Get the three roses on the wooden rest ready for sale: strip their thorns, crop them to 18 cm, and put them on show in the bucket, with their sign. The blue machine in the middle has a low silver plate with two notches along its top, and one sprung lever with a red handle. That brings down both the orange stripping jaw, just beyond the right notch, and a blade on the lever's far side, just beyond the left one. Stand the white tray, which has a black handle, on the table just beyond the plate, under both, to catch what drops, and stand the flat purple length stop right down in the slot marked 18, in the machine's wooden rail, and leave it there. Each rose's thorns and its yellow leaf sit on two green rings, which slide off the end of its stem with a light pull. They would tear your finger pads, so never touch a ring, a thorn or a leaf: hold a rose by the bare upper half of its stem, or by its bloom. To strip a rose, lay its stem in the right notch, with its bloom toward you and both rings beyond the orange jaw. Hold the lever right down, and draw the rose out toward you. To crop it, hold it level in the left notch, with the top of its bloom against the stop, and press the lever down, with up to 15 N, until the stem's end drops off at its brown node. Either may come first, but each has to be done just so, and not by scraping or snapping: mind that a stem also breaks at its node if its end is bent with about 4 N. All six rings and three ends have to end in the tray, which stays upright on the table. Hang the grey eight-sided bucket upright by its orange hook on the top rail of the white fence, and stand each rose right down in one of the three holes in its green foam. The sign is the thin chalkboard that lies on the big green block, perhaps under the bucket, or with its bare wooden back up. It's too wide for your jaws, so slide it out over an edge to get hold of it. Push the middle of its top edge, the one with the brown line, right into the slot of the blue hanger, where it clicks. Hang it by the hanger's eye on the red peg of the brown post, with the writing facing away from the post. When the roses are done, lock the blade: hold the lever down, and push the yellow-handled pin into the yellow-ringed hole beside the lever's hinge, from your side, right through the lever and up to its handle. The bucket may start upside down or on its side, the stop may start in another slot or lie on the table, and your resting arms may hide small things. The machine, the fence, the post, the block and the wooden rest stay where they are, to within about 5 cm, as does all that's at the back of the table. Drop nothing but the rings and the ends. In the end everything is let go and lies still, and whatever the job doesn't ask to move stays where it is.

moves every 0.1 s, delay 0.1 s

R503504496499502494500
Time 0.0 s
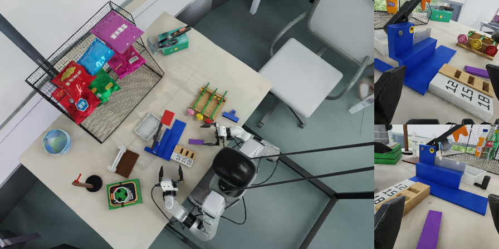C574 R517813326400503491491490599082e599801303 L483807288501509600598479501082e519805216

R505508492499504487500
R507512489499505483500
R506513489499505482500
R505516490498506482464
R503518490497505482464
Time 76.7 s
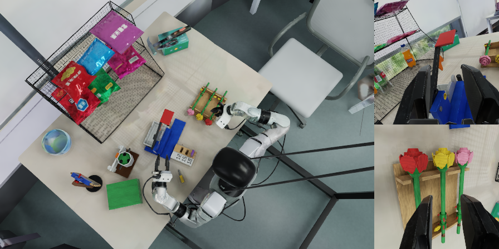C574 R533809355442579521432439541027e604774328 L478784297508493599593537495030e507808229

R523525516504506492500 L516501506502509504500
R529532518504507490500 L519501508503512505500
R522525512503505493500 L513501505502508503500
R513515504501502496500 L518501507502511505500
R506508498 L525501510503515507500
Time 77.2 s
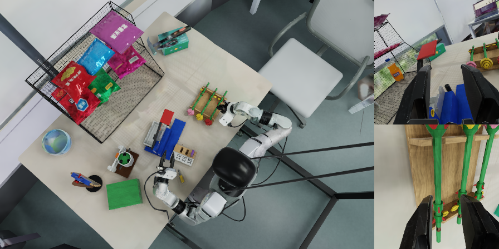C574 R541816362451581531430441541027e605774326 L485784300524492597588544481030e505808232

R504506497 L531501514504519508500
R504506497 L532502515503520508500
R504506496 L533502515503520508500
R503504497 L533503515503520508500
R501502498 L531503513503519507500
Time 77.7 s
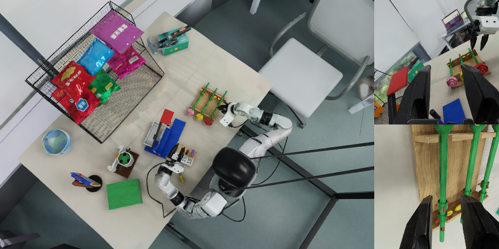C574 R542818362452582531430443542027e606774326 L500784306554493584571557459030e502807239

L526503511502516506500
L521502509501513505500
L512502506501508502500e492495504
L509501505501506501500e492495502
L508500504502506500500
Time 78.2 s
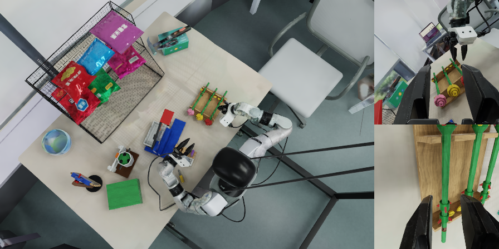C574 R542818361452582530429443542027e606774326 L508786310569499572556563447030e499806245

L509497504503506500500
L507498503502505500500
L506498503502504500500
L506498504502504500500e494495503
L506498504502504501500e493494503
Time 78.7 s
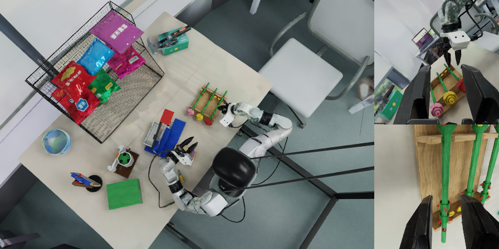C574 R542818361452582530429443542027e606774326 L513786312575500566550566444030e497805247

L504498502501503500500
L501497501
L498497501
L497496501
L496496500
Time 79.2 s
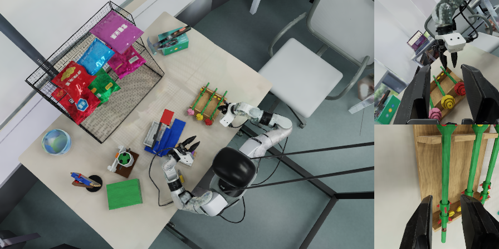C574 R542818361452582530429443542027e606774326 L514786312577501563546567442030e495803248

L497496500
L497496500
L498497500
L498498500
hold
